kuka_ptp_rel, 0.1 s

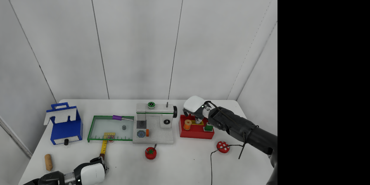R joints -68 -54 83 16 -22 1 13, 579 -263 122, -4 3 -100, 77 64 -1, 48, tips -61 118 175, -55 189 167, -41 122 106, -58 127 97, -85 124 93. L joints -19 60 -60 -9 105 1 23, 381 198 18, 77 -2 -64, -2 -100 0, 21, tips -6 131 184, -6 173 179, 5 124 115, 24 130 113, 45 130 116. Camera 9 5 828, 74 1 -67, 0 -100 -1

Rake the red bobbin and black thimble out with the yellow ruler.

R: GRIP(54.2)
L: PTP_REL {A1 1.69, A2 0.88, A3 -0.19, A4 -1.92, A5 0.96, A6 1.07, A7 -0.90}
L: GRIP(0.0)
